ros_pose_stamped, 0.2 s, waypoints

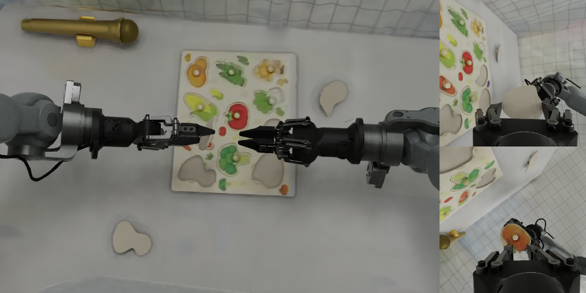R 421 -43 162, -5 100 -7, -82 0 57, 25. L 420 27 151, 16 -95 -28, -8 -29 95, 69. Camera 105 -37 1086, 31 4 -95, 12 -99 0
right_pose: {position: {x: 0.4205, y: -0.0434, z: 0.1621}, orientation: {x: -0.352, y: 0.640, z: 0.613, w: 0.302}}
right_gripper: {position: 0.0251}
left_pose: {position: {x: 0.4201, y: 0.0269, z: 0.1514}, orientation: {x: 0.799, y: 0.016, z: 0.086, w: 0.595}}
left_gripper: {position: 0.0692}

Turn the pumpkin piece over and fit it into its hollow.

right_pose: {position: {x: 0.4202, y: -0.0414, z: 0.1618}, orientation: {x: -0.352, y: 0.639, z: 0.613, w: 0.301}}
right_gripper: {position: 0.0242}
left_pose: {position: {x: 0.4193, y: 0.0236, z: 0.1512}, orientation: {x: 0.770, y: 0.048, z: 0.094, w: 0.629}}
left_gripper: {position: 0.0278}
